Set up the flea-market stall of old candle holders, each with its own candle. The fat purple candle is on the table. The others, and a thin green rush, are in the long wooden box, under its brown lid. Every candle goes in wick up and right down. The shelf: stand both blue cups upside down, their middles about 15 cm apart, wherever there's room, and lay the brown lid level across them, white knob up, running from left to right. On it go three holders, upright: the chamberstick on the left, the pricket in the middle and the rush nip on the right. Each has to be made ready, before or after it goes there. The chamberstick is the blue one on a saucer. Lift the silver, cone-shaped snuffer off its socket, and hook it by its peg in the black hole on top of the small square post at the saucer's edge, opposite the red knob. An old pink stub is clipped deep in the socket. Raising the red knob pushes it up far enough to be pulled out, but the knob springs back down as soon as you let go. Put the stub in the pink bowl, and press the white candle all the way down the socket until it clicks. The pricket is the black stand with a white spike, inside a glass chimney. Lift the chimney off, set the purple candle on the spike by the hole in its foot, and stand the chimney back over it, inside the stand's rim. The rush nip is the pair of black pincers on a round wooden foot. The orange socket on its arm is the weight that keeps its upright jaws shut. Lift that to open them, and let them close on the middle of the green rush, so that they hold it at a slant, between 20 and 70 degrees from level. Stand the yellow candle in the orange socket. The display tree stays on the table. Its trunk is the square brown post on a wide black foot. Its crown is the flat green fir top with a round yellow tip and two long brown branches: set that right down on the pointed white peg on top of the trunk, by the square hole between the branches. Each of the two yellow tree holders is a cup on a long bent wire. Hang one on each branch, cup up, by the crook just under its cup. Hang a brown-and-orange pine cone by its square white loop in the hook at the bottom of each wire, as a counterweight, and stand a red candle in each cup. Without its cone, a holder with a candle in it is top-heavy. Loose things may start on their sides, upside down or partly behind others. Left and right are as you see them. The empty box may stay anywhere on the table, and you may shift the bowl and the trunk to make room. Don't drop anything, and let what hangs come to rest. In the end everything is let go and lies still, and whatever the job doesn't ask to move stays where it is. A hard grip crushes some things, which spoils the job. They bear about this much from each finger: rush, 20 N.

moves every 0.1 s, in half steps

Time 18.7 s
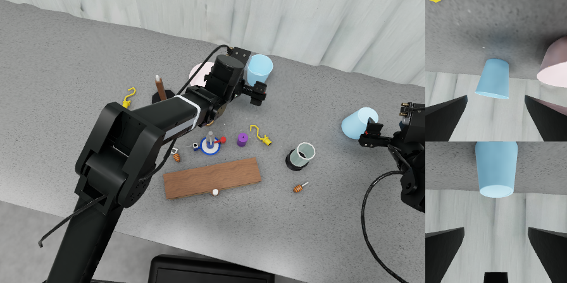C569 R607648321511550586401500513075 L525662360549558565415513551083

L525512540545528517500
L514504524527516509500
L506502513512506503500
L501502505
L500504504
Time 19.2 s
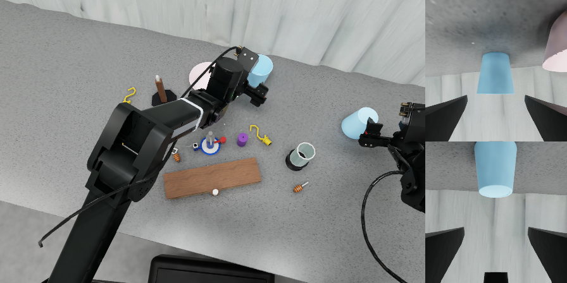C569 R606648321511551586401500513075 L528662364552551568420500560083

L501506503
L500506504
L499504502
hold
hold
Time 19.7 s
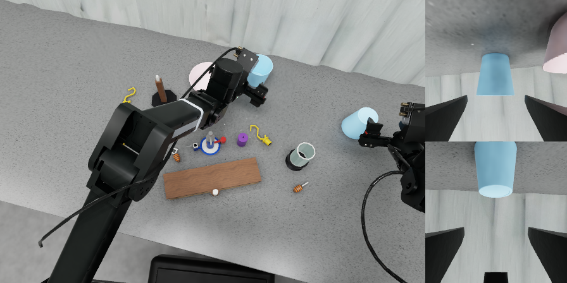C569 R606648321511551586401500513075 L528663364552551569420500560083

hold
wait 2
L503508518
L507514536
L513526538
L519532532
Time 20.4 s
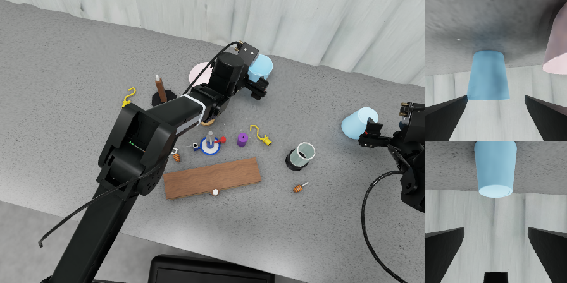C569 R606648321511551586401500513075 L529665371552549570420500559083

L524530526
L525528524
L523526520
L520524517
L515520511
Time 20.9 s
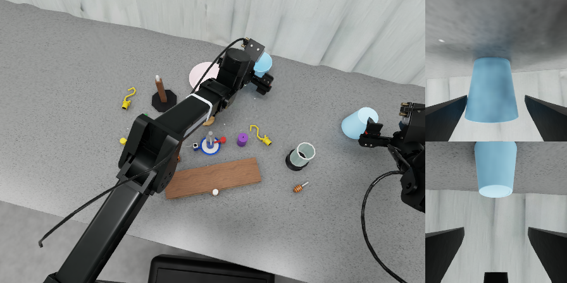C569 R606648321511551586401500513075 L534670378552549570420500560083

L510518503
L505512499499502502469
L504506498499502502469
L504502498500500500481
L504502498498500499484
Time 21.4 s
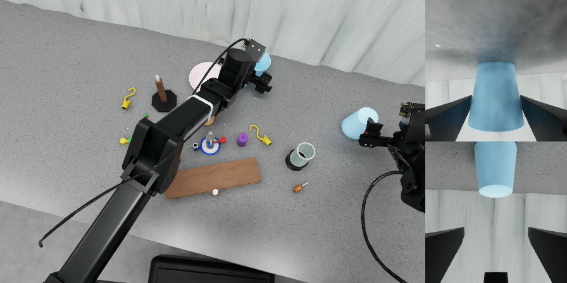C569 R606648321511551586401500513075 L535671379552550569420500560069

L504490498498500499484
L505480496497500501484
L503458495492496498490
L502434492489490496490
L498420468468468484490
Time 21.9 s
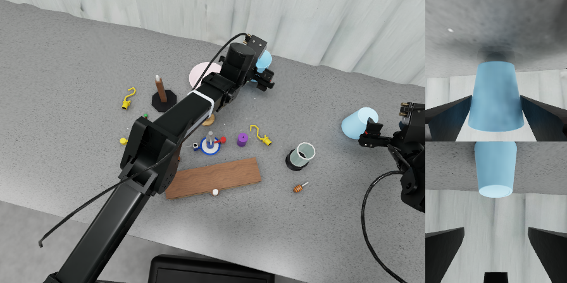C569 R606648321511551585401500513075 L535665377549555568417505556069

L492422442446448473490
L489434408430434466490
L482444388422426463490
L476450379419422464490
L473452375418422466490
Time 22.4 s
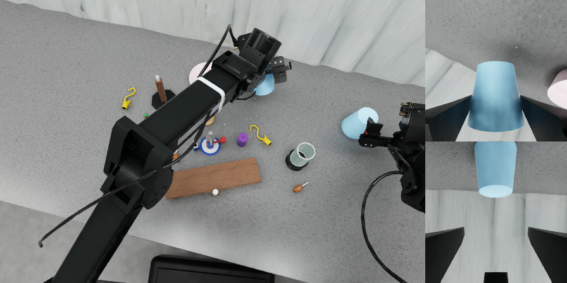C569 R606648321511551585401500513075 L533650354533579551410542494069

L472456370418420466490
L472458366415420467490
L476462368414420466490
L478464367414420466490
L481474382421426468490
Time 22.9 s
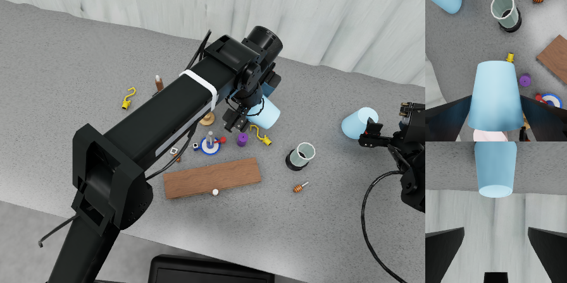C569 R606648321511551585401500513075 L528641323536592513449531420069

L485476399428430469490
L492488430441442475490
L494496455452452479490
L497508477470470487490
L501510491485484494490
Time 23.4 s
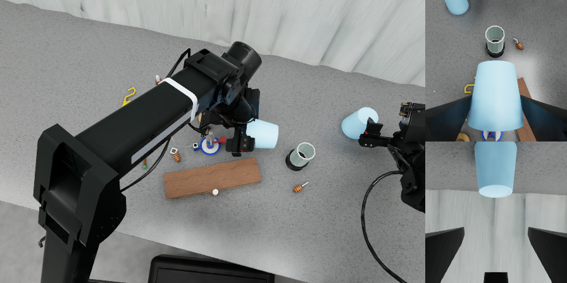C569 R606648321511551585401500513075 L526642310548587494486501401069

L502502497495492497490
L499498497
L498494496
L498492496
L498492496
L498492496
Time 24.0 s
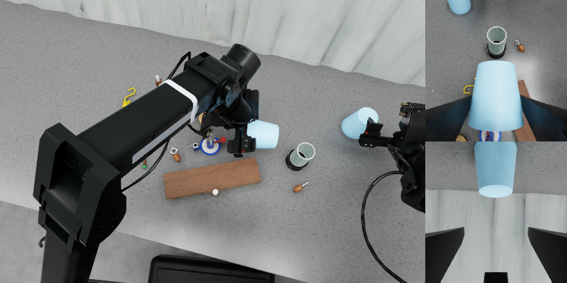C569 R606648321511551585401500513075 L527643310549587495488500401069

L498494496
L498494499
hold
hold
hold
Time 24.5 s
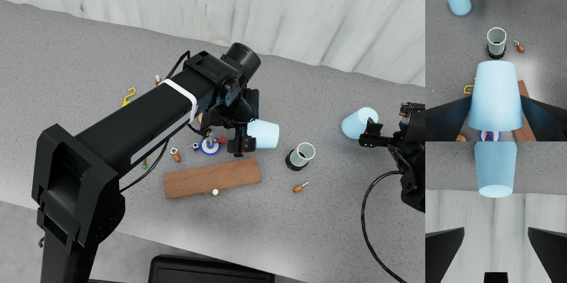C569 R606648321511551585401500513075 L526642310550587495488500401069

hold
R497496498497500510500
R492492498493498519500
R472500500485500542500
R456512500477500563500
R420526495462506584508
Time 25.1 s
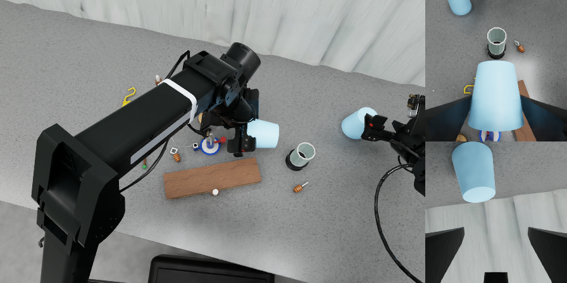C569 R601647322496560580405474514077 L526642310550587495489500401069

R394538491451508599508
R375536480440514606505
R372526469432520604500
R372504462425526597500
R375490457420528592500
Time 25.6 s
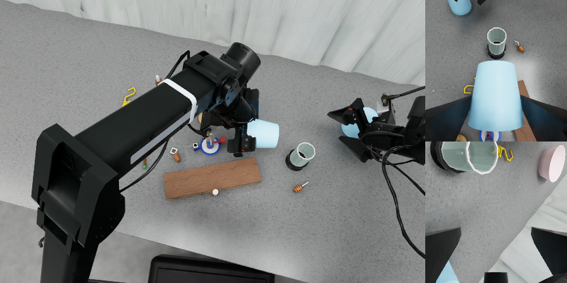C569 R573650318451571550450430551083 L526642310550587495489500401069

R381474454415530587500
R387462452409530581500
R400454458409530572500
R409452461410528563500
R428462472419524552500
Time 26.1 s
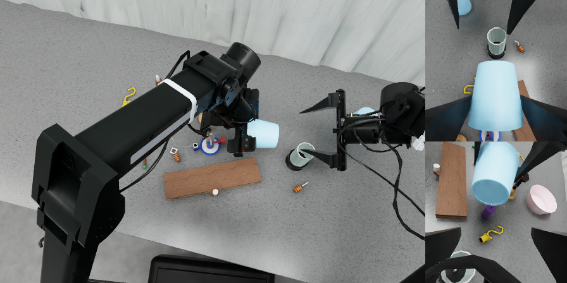C569 R549640311422559521498465594083 L526642310550587495489500401069

R441470477426520543500
R458486485443516529500
R467494490455512522500
R482498494473508514500
R492498493486504508500
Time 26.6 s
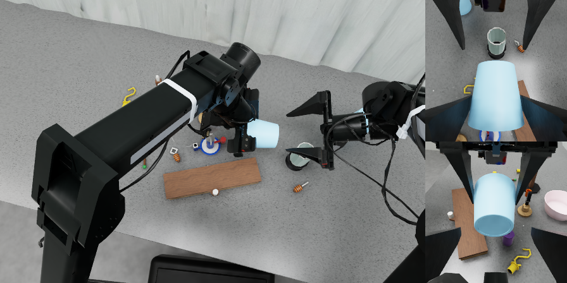C569 R542637309414549511511497599083 L526642310550587495489500401069

R499498495493502505500
R499498495494502503500
R499498495494502503500
R498500496494502503500
R499500495
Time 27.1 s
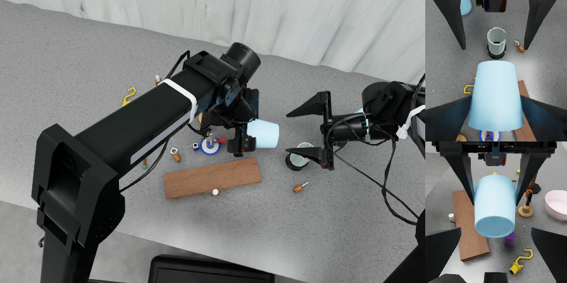C569 R542637309413548511512499599083 L526642310550587495489500401069

hold
hold
hold
hold
R486510501
R472518500
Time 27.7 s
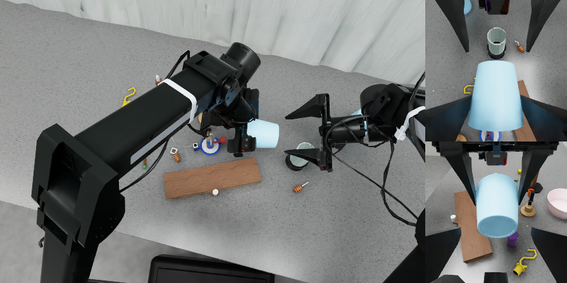C569 R540638308413548510512502599083 L526642310550587495489500401069

R460520505
R460516509
R463514511
R468514511
R476508509
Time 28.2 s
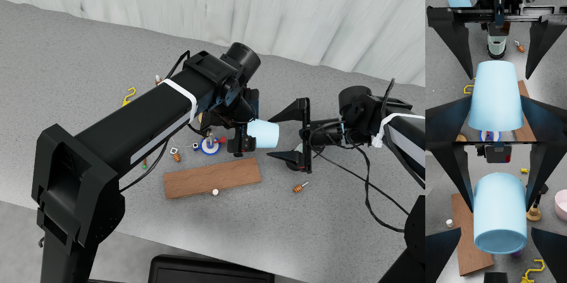C569 R532643308413548509512502599083 L526642310550587495489500401069

R484504507
R493500505503502499461
R495498504503502499461
R497496505503500499475
R498496503503500499483
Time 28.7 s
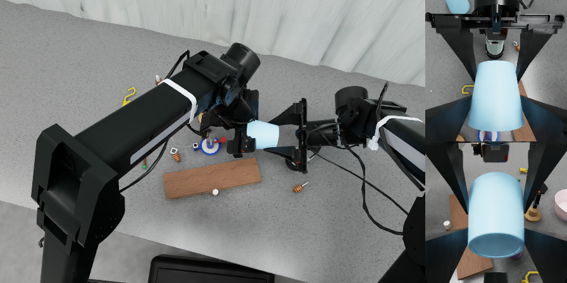C569 R531644309413548511513502599061 L526642309550587493488499401069

R496496502503500499483
R496496502503500499483
R496496502
hold
hold
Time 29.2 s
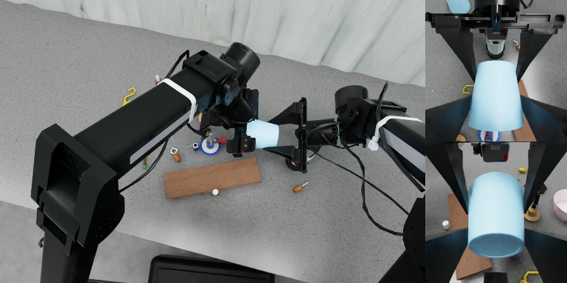C569 R531644309413549511513501599061 L526642309550587494488500401069

hold
hold
hold
L500502500500500500516
L500500500500500500516
L498500499500500500511
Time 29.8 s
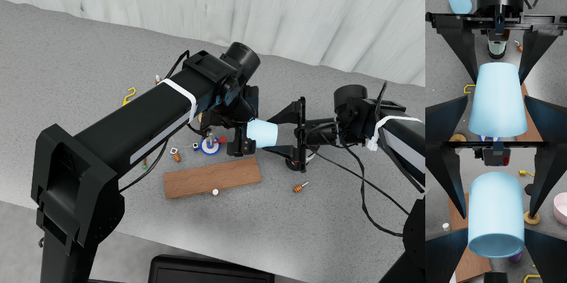C569 R530643309413548511513501599061 L526642310550587495489500401082

R504504500 L498502496
R506504501
R504506500
R504504500
R503504499 L494488499
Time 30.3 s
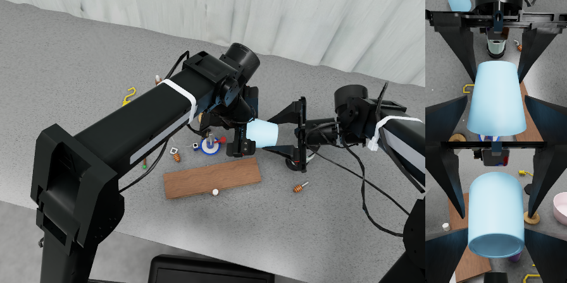C569 R530643309413548511513501599061 L526642310550587495489500401083

R503504499 L488478500
R503504499 L482468503
L477464503
L474460501
L473456498
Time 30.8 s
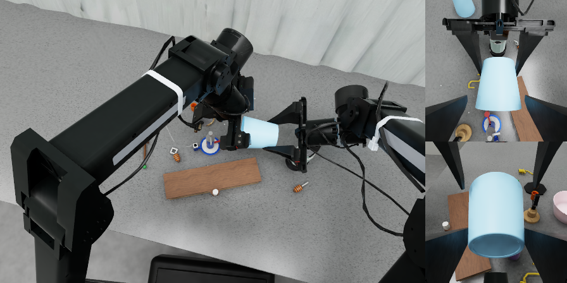C569 R530643309413548511513501599061 L522634311550587496489501401083

R500494500504498498490 L473454498
R502486501509496493490 L470452499
R509486508531486483490 L480472498
R514488515550476474490 L490490497
R529508529573462459490 L500502496
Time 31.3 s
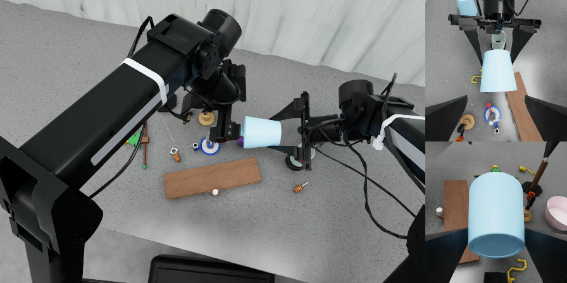C569 R533643311418556513502479598061 L517626312550587496489501401083

R540524539587452451490 L502502497
R554536550592442442490
R563544558594438439490
R575548562589434434490
R579546567587430430490
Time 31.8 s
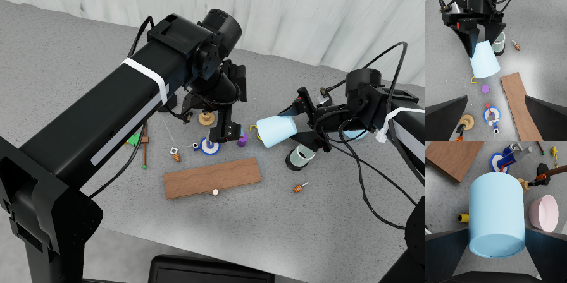C569 R546653321440576525443438554061 L517626311550586495489501401083

R584542570581426425490
R589540570576424422490
R583536565565426425490
R579532560555430426490
R560526549545440436490
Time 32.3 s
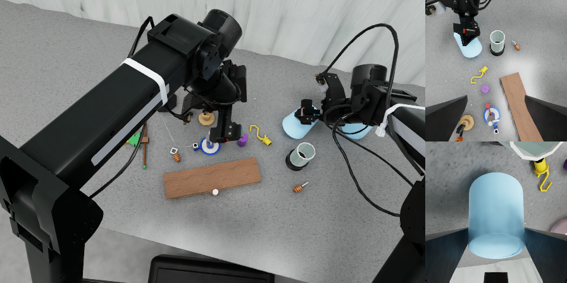C569 R565664333469587538405473484061 L517626311550586495489501401083

R544522540535450444490
R525518529525466461490
R512518519517476475490
R501514514510486487490
R500512512507494495490
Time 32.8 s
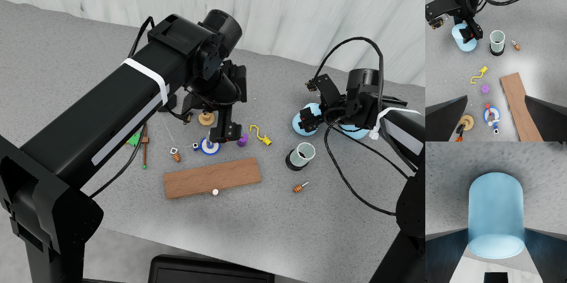C569 R570669336480588544408498461061 L517626311550586495489501401083

R498510511505498499490
R498510511
R497506510
R496508507
R498508503
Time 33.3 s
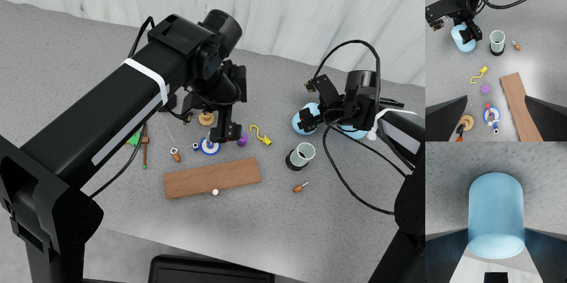C569 R570670337480587545408499461061 L517626311550586495489501401083

R496506502
R496506502
R496506502
R496506502
R497506501
R498506499
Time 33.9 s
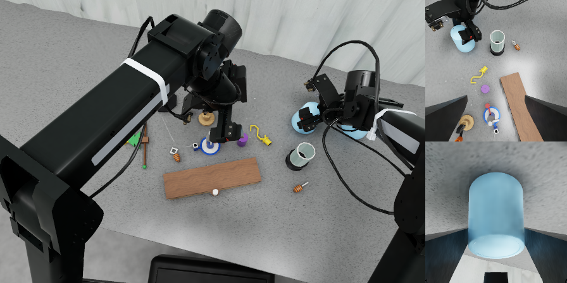C569 R570670338480586546408500461061 L517626311550586495489501401083

R499506497
R499506497
R499506497
R499504497
R500504496
R500504496
R500504496
R502504497
R501504498
R501504498498500499515
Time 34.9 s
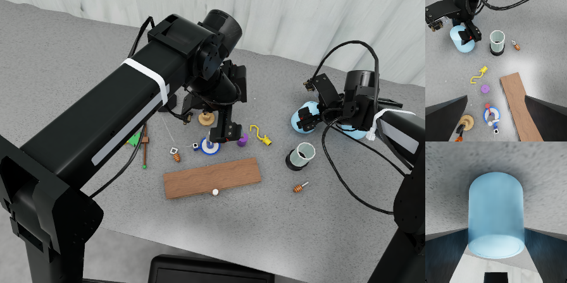C569 R570670338480586547408500460063 L517626311550586495489501401083

R501502498498500499515
R501500498500500500511
R501478514508500502500
R504456509511500502500 L487490502500494500500
R507444495508498502500 L475480504500488500500
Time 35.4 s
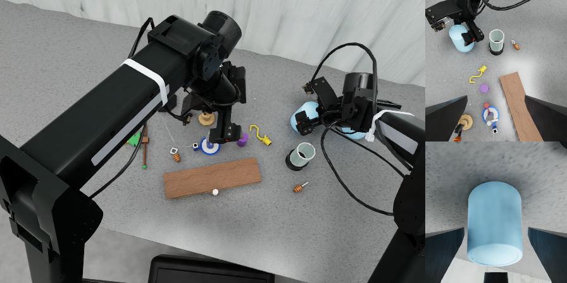C569 R570670336481587545408500461075 L516626311550587495490500400083

R515432479 L441476510500478500500
R518430462 L412476516503470499500
R494444450501488505494 L382488524503462499500
R470460448503478506494 L367496526503460499500
R435484432504468509485 L364502527503462499500
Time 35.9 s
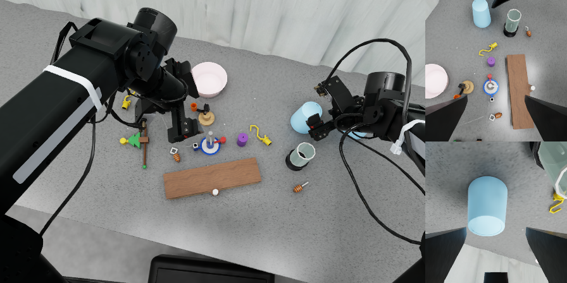C569 R569657326475586545412499453067 L491625314549587506516498401083

R412496421508462510488 L369504525504466500500
R393502417510460511481 L391506520504476500500
R391504420513460510486 L408504515505484499500
R390508422513462510477 L434502510504494498500
R388510423515462511483 L451498508
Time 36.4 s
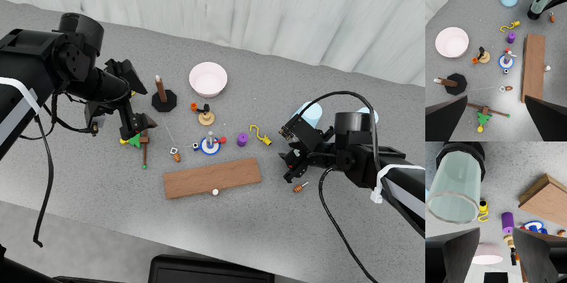C569 R544661304456581538430496428034 L467627318547587516533499405083

R387512424515462511491 L475496504
R387514427512464512500 L491498499
R392518432512466512500
R394520436512466512500
R409518449510470511500
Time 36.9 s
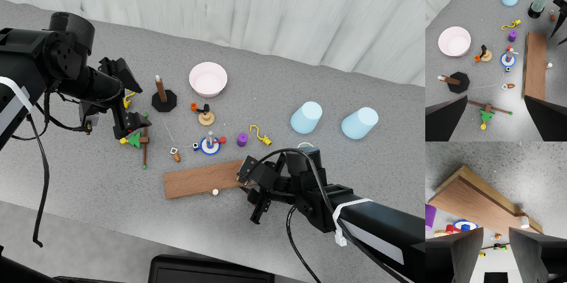C569 R519667285440575528455497411029 L465627318548586516532500405083

R421518461508474510500
R441516477507480509500
R454514487507484509500
R474506497504492505500
R488496500502496504500
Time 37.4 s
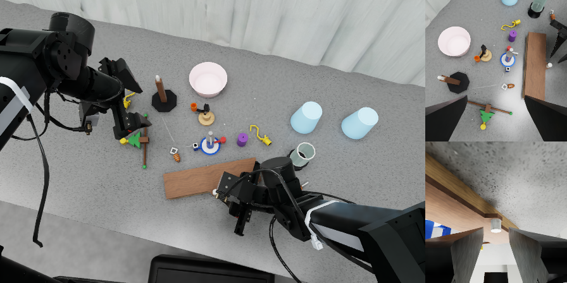C569 R508671281434572522467499406029 L465627318548586516532500405083

R495494501
R497494501
R497494501
R497494501
R497496501
hold
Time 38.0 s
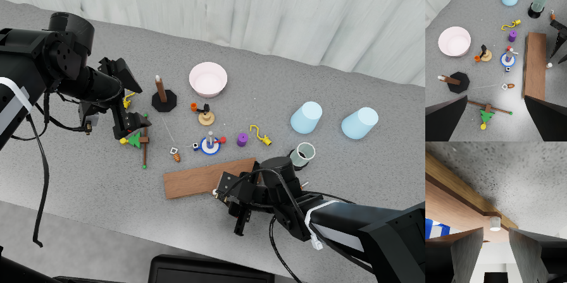C569 R508671281434572522468499405029 L465627318548586516532500405083

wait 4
R491508504
R484516507
R480520507
R484520507
R489516507
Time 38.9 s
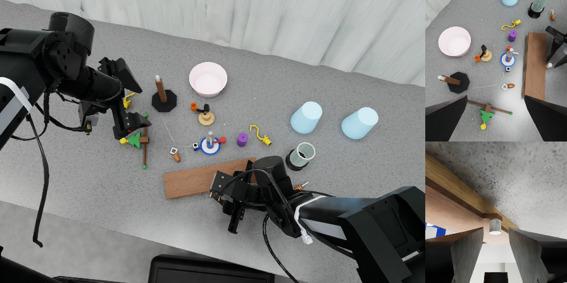C569 R504674282433571521469499405029 L465627318548586516532500405083

R493514505
R494512503
R496510502
R497508501
R499508502
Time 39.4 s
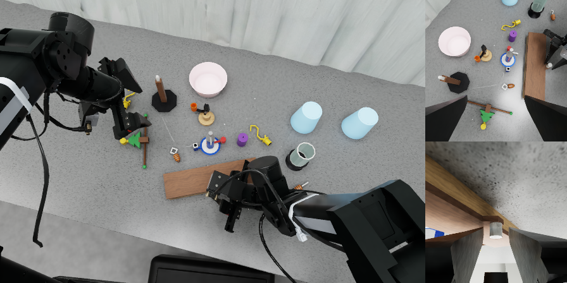C569 R503675283433571522469499405029 L465627318548586516532500405083

R500506500501502498470
R502506501501502498470
R503504499498502499485
R503504499498502499486
R503490499498502499486
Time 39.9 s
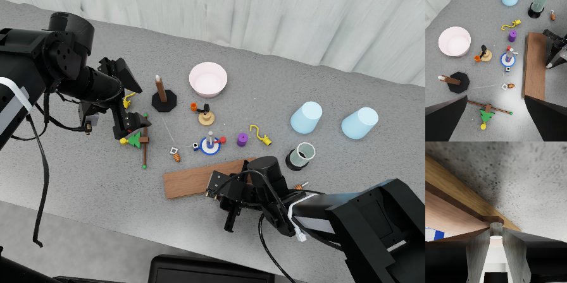C569 R502675283433571522468500405014 L465627318548586516532500405083

R503478499498502499486
R504446500
R506422501
R537412519500504500490
R570414534498508499490
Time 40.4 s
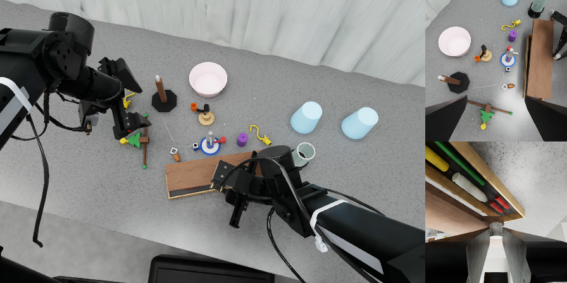C569 R507660286434571525464500407014 L465627318548586516532500405083

R599430544498510499490
R610442546497508501490
R618456548499506502490
R619460551501506503490
R618470553501504503490
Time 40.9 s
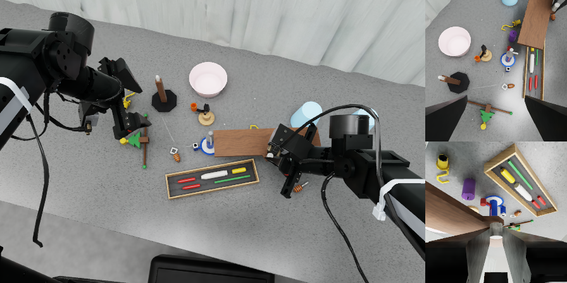C569 R536648300438572532453500412014 L465627318548586516532500405083

R618476553498504503490
R618482553500504504490
R618486553500506504490
R617494554501506505490
R617500554501506505490
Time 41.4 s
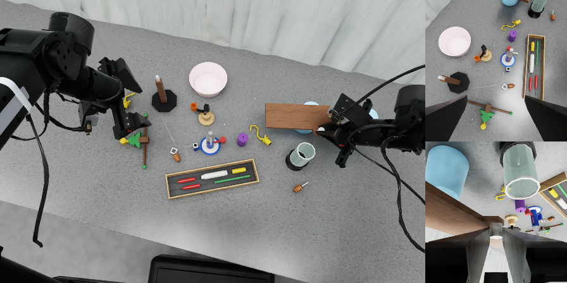C569 R568647316442572537446499416014 L465627318548586516532500405083

R608510549501506505490
R598518546501508505490
R569534533501506505490
R542544523501506505490
R515540511
